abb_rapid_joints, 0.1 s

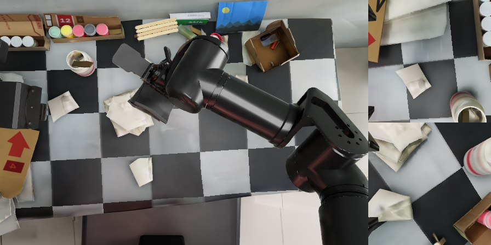R joints -45 -18 71 -80 -60 66 -10, 424 -2 52, 17 25 -95, 79 -61 -2, 85. L joints -43 56 -58 -88 128 72 61, 375 301 135, 0 0 -100, -18 -98 0, 105. Camera 301 -29 872, 1 -7 -100, -10 -99 7
T_ROB_R: MoveAbsJ [-44.7,-17.8,70.7,-79.9,-59.5,66.3,-10.0], vmax, fine, tool0;
T_ROB_R: g_MoveTo 84.7;
T_ROB_L: MoveAbsJ [-42.8,55.9,-58.5,-87.6,127.8,71.6,60.5], vmax, fine, tool0;
T_ROB_L: g_MoveTo 104.5;

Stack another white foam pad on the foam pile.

T_ROB_R: MoveAbsJ [-46.8,-17.9,72.9,-77.6,-57.2,64.5,-5.8], vmax, fine, tool0;
T_ROB_R: g_MoveTo 83.7;
T_ROB_L: g_MoveTo 104.6;
